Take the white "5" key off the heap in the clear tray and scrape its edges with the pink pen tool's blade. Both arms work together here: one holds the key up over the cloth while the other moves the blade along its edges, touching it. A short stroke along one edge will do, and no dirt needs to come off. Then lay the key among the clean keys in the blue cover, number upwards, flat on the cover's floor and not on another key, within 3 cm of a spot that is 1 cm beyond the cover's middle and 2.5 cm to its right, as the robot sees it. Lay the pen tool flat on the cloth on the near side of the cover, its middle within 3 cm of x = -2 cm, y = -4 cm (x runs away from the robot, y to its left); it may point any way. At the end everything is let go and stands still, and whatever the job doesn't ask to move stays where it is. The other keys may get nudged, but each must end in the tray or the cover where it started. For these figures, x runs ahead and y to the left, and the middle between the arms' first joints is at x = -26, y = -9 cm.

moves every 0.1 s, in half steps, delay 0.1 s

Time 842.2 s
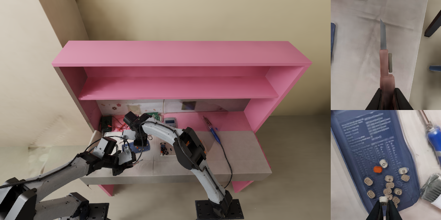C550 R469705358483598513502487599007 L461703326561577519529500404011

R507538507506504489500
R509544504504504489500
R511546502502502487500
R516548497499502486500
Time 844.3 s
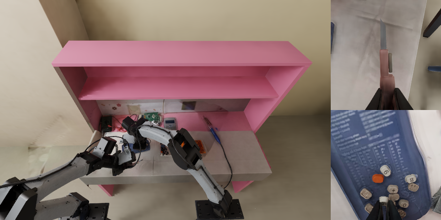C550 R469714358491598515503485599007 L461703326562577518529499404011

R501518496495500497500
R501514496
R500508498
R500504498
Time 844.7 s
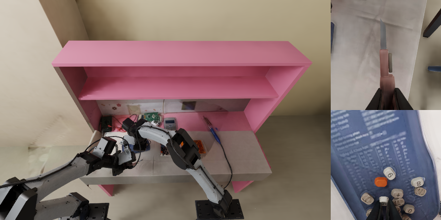C550 R470716358493599514503486599007 L461703326562577518529499404011

hold
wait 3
R500502498498500498514
R500502498498500498506
hold
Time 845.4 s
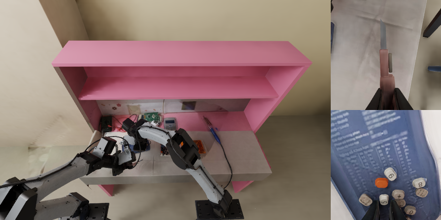C550 R470717358493599514503487599014 L461703326562577518529499404011

R496496503
R496496503
R496496503
R496496503
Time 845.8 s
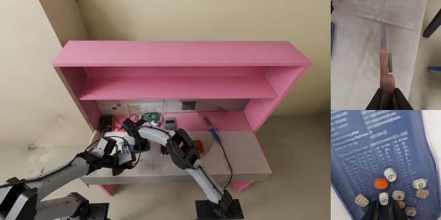C550 R470717358494599513503487599013 L461703326562577518529499404011

R496496503
R498496500
R496482503503500504500
R494468503505500507500
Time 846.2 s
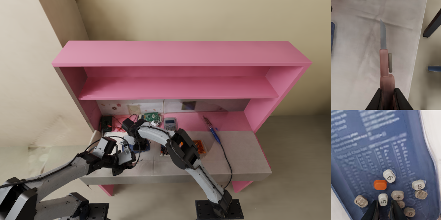C550 R469717358494599513503487599013 L461703326562577518529499404011

R493440505509500513500
R495412507513500516500
R522402500510498519500
R551406492504498520500
R557430487499498516500
R571450491496498513500
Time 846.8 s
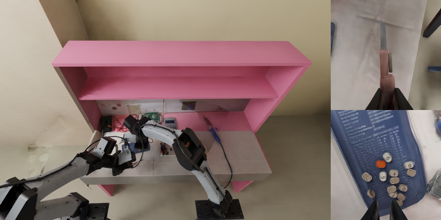C550 R474706356486598516504485599013 L461703326562577518529499404011

R579460487494496513500
R574460484496494513500
R575452486497494515500 L515516513496500513490
R576450482497492515500 L527534525492500524490
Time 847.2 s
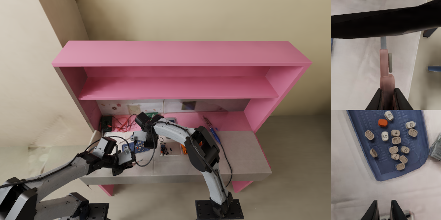C550 R485703355484598512505489599013 L461704325561577517529498404011

R572456482497492515500 L536532538493498530490
R574456482497492515500 L540520551500496531490
R577460477495492515500 L543520557502496532490
R573462478495492515500 L541522555502496530490
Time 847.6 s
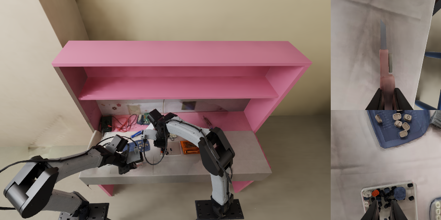C550 R496698353479597508505493600013 L465712328548587509528495404011

R575462476494492513500 L531518545504494522490
R574466472494492513500 L521508537507494513490
R570468472496492513500 L518504529507496507490
R548474477498492511500 L519496527509498502490
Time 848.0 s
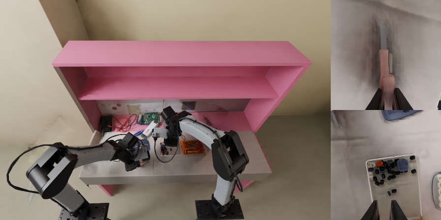C550 R508694351474596505505496600013 L468717332536593507529496404011

R541478478498492511500 L519494523508498500490
R538482476498492509500 L521490523508498499490
R541484478498494509500 L521490523509498496490
R535482481500494508500 L521492523509498496490
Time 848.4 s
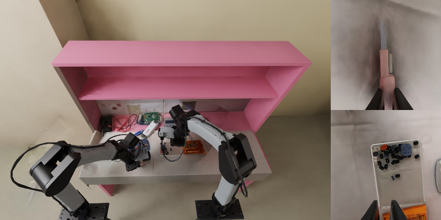C550 R515692349471596502504499600013 L468719332534594507530496405011

R529484480500494508500 L518494519508500499490
R525486481499494506500 L513496514
R525486481501496506500 L515496513
R525488483501496506500 L515496513
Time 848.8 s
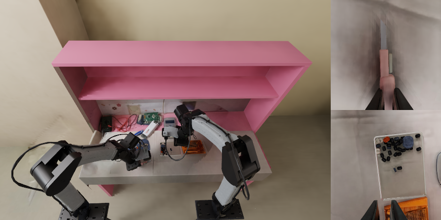C550 R518690348469595501503500600013 L469719333535593508530497405011

R525486483501496506500 L515498513
R521488484499496506500 L513498514
R515492483501498506500 L512498512
R511492484 L512498512
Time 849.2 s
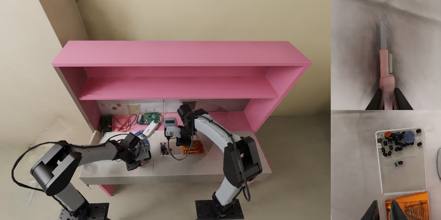C550 R521690348468595500502501600013 L469719333535593508530497405011

R509492484 L512498512
R508492486 L510498510
R508492486 L506498509
R508492486 L503498506
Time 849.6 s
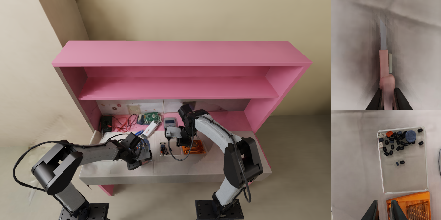C550 R521690347468595499502501600013 L470719334536593509529499404011

R506492491 L501498504
R503496495 L501498504
L501498504
hold
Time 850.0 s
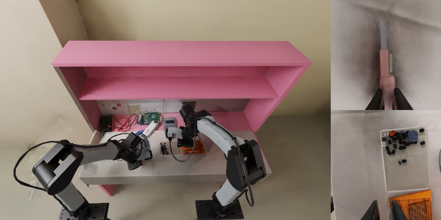C550 R522688346466594500501500600013 L470719334535593510529499404011

hold
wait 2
L500498502500498500517
L500498502500498500517
L500498500500500500513
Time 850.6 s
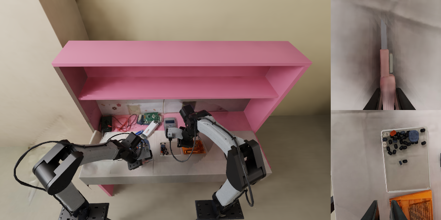C550 R522689346466594500501501600013 L470719335535593510530500405020

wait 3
L507474505505500493500
L512452512512500488500
L498422513510500490500
L482398514507500493500
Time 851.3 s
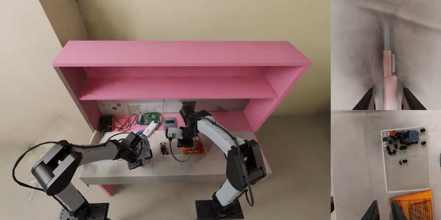C550 R522689346466594500501501600013 L470716335535593512530501405026

L466386513500502498500
L454380515496504499500
L472416511499506496500
L494450509507508493500
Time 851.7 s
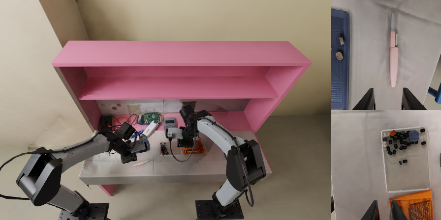C550 R522689346466594500501501600013 L463698337533594510533498406026

L502482498503508493500
L499490494501506496500
L499490494501504496500
L499490494
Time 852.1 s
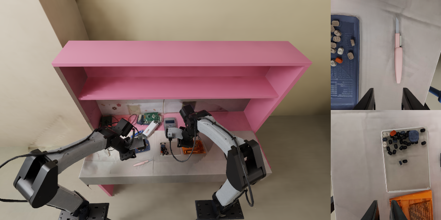C550 R522689346466594500501501600013 L463697338534594510531500405026

L499490494
L497494496
L497500496
L497502496
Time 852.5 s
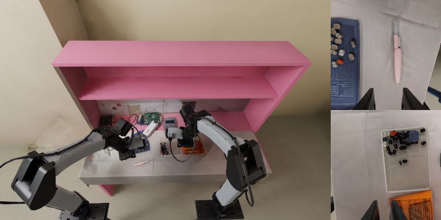C550 R522689346466594500501501600013 L464696337536593511530500404026

L499504496
L497504496
L497504496
L497504496
L499504496
L497504496
L497504496
L500504498
hold
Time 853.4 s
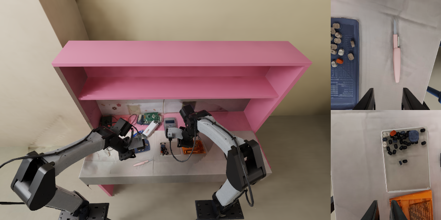C550 R522689346466594500501501600013 L463696337536593511530500404026

hold
hold
hold
hold
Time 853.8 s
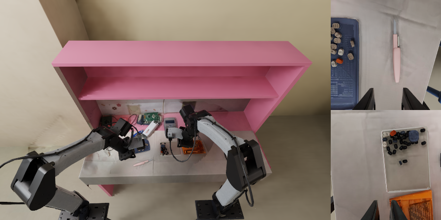C550 R522689346466594500501501600013 L463696337536593511530500404026

hold
hold
hold
hold
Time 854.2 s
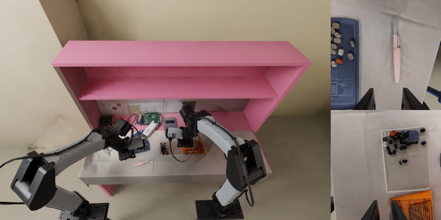C550 R522689346466594500501501600013 L463696337536593511530500404026

hold
hold
hold
hold
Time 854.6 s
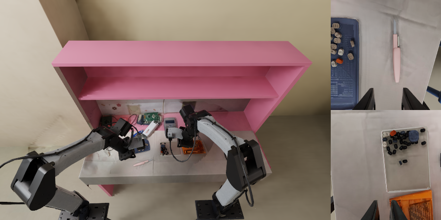C550 R522689346466594500501501600013 L463696337536593511530500404026

done
